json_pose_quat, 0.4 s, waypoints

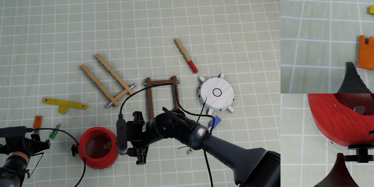R 240 71 80, 0 50 -87, 100 4 2, 47. L 293 363 44, 73 2 -68, 5 -100 3, 37. Camera -5 42 1074, 37 -2 -93, -4 -100 0
{"right": {"position": [0.240, 0.071, 0.080], "rotation": [0.180, -0.668, -0.697, -0.186], "gripper": 0.047}, "left": {"position": [0.293, 0.363, 0.044], "rotation": [0.001, 0.916, 0.029, 0.401], "gripper": 0.037}}

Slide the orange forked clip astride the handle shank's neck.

{"left": {"position": [0.298, 0.358, 0.038], "rotation": [0.029, 0.886, -0.059, 0.460], "gripper": 0.038}}
